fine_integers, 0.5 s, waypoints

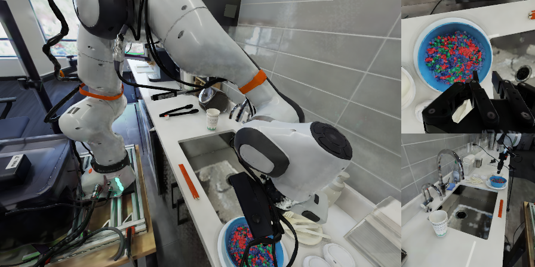R 387 -410 328, 2 20 -98, 14 97 20, 30. Camera 110 -593 801, 34 75 -56, 93 -38 6
38656,-40954,32764,2256,31161,3103,2960

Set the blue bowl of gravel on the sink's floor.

37877,-54429,29191,4,31142,4179,2997
